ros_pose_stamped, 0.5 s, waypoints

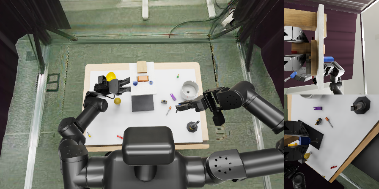R 320 -197 244, 13 57 -81, -55 72 41, 23. L 444 5 288, 4 -94 34, -100 -5 1, 28. Camera 3 16 1334, 34 -1 -94, -2 -100 1
right_pose: {position: {x: 0.3195, y: -0.1969, z: 0.2441}, orientation: {x: -0.258, y: 0.916, z: 0.268, w: 0.149}}
right_gripper: {position: 0.0234}
left_pose: {position: {x: 0.4435, y: 0.0048, z: 0.2883}, orientation: {x: 0.415, y: -0.394, z: 0.592, w: 0.568}}
left_gripper: {position: 0.0280}

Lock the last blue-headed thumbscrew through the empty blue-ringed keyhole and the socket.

right_pose: {position: {x: 0.3698, y: -0.1594, z: 0.3471}, orientation: {x: -0.506, y: 0.776, z: 0.270, w: 0.263}}
right_gripper: {position: 0.0098}
left_gripper: {position: 0.0141}
